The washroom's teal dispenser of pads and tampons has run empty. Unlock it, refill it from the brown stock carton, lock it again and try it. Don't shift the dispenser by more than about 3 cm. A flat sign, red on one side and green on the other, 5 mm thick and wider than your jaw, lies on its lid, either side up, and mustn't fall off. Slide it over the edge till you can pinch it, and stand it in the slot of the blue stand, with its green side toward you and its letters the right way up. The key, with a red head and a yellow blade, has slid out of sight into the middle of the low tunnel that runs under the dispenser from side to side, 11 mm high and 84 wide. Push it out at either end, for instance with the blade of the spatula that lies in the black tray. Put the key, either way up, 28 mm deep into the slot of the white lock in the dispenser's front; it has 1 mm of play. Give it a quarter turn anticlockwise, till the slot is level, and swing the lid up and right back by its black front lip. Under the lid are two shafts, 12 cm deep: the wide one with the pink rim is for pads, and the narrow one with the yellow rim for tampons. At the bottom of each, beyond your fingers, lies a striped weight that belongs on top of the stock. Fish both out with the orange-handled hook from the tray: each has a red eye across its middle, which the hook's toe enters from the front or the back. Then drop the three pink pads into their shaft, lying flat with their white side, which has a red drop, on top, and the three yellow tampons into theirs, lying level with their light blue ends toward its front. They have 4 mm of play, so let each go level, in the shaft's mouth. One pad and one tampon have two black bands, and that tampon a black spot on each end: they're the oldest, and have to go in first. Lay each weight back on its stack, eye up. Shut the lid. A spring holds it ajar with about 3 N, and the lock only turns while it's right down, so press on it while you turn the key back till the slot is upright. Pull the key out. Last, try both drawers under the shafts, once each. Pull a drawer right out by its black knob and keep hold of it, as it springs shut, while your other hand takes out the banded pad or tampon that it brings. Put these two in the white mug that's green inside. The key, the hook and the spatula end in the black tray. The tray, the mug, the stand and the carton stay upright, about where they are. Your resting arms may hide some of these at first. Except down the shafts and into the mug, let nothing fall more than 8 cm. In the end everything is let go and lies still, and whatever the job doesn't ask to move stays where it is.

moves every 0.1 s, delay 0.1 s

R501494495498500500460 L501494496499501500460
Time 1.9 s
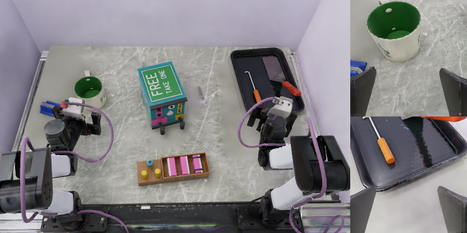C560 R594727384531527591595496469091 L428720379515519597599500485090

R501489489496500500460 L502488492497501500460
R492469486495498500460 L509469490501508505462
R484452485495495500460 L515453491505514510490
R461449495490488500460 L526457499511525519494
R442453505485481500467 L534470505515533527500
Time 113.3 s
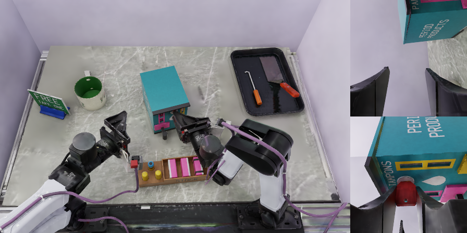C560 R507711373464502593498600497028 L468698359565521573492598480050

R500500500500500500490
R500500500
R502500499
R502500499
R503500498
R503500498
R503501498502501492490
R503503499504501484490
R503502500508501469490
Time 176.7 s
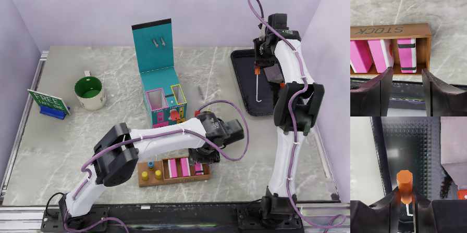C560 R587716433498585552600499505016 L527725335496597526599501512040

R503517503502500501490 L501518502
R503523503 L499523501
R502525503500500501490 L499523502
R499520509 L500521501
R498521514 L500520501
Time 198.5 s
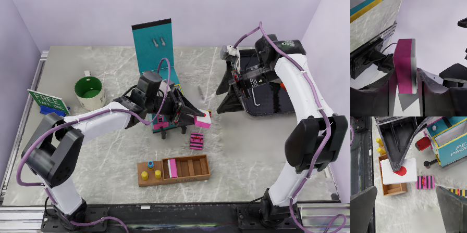C560 R538681367412547492509534594087 L526694361592537513528415544026

R498490488495501508500 L507467500508506488490
R495488493498500507500 L505474497506506491490
R495489494499500507500 L504478496505505492490
R495489494499500507500 L503480497505505493490
R495489495499500507500 L503480497505505493490
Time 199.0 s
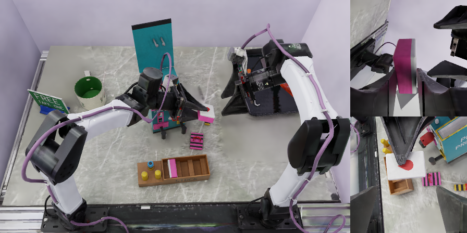C560 R540681365411544492511539592087 L528690363594531513523412541026

R495490496500499506500 L503482497505504494490
R496492497500499504500 L502487498504503496490
R498496499 L501493498502501498490
R499498500 L500497499
hold
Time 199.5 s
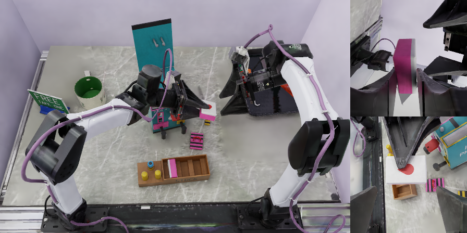C560 R538679364408539491508539592087 L529685362596525510520409536026

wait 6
R496502503502500499500
R492504505503501498500
R485508504503501498500
R479512502503500498500
R478515499
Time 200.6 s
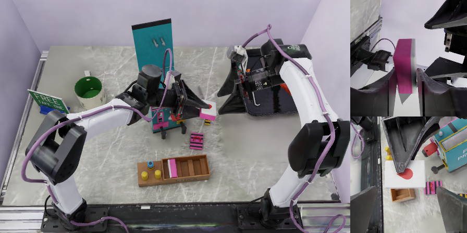C560 R536678364408539492508537592087 L529685362596525510520409536026

R480516500499501498500
R486515500498501497500
R491513500498501497500
R495511501499501497500
R498511501500502497500
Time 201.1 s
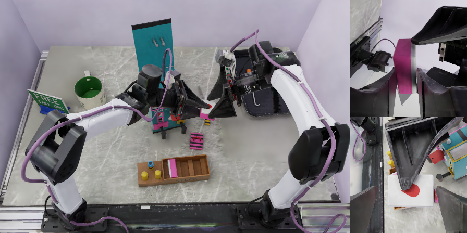C560 R529681362408538490506538592087 L529685363596525511520409537026

R500510501500502497500
R500509501500501497500
R500508502500501497500
R500509502500501497500
R500508501500501497500
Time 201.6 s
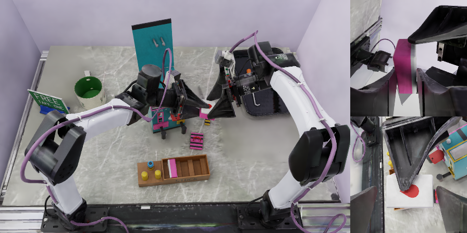C560 R529681362408538491507539592087 L529685362596525511520409536026

R500507501
R501503501
hold
hold
hold
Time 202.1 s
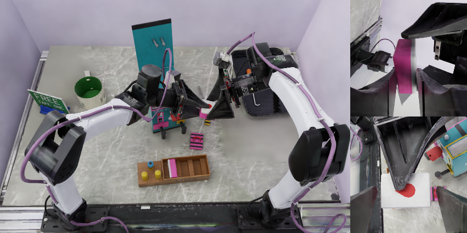C560 R529683363409541491508539592087 L529685362596525511520409536026

hold
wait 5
R500499499500500500460
R500499500500500500460
R500499499500500500460
R500499500500500500460
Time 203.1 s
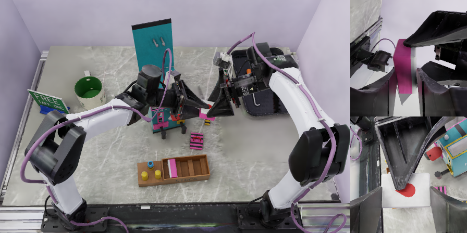C560 R529683363409541491508538592065 L529685362596525511520409537026

R500499499500500500460
R500499500500500500460
L500500500500500500524
L500500500500500500524
L496499498500501499523
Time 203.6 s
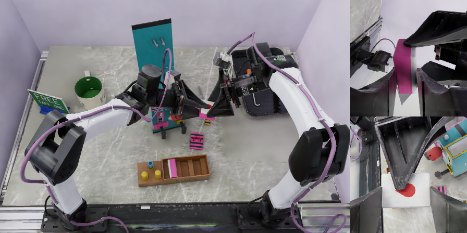C560 R529683363409541491508538592065 L529685362596525511520409537036

L491498496500502499500
R502500500 L476496493500501501500
R503500501 L463491492500500502500
R495499507503497498490 L459497479500495510488
R486497513507494495490 L464505465499491518488
